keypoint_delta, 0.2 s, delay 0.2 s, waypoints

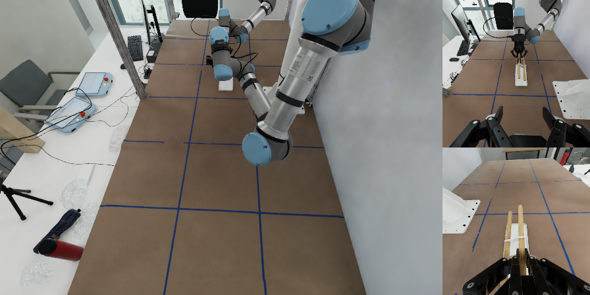R 6 876 1358, -1 82 -57, -100 4 6, 16. L -10 672 1000, 3 82 57, 100 0 -5, 87. Camera 1010, -1 82 57, 100 2 0

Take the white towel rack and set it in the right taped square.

R500490506562497496436501503 L500500500505499499496499500
